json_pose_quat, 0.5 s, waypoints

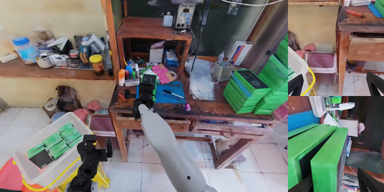R 700 31 114, 95 -11 -30, 29 -3 96, 56. L 453 249 26, 94 0 -34, 0 -100 0, 89. Base. Camera 158 58 629, 68 -1 -73, -1 -100 1
{"right": {"position": [0.700, 0.031, 0.114], "rotation": [0.444, 0.601, 0.536, 0.394], "gripper": 0.056}, "left": {"position": [0.453, 0.249, 0.026], "rotation": [0.003, -0.817, 0.000, -0.576], "gripper": 0.089}, "base": [0.000, 0.000, 0.000]}

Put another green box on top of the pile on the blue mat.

{"right": {"position": [0.679, 0.035, 0.122], "rotation": [0.419, 0.617, 0.549, 0.378], "gripper": 0.057}}
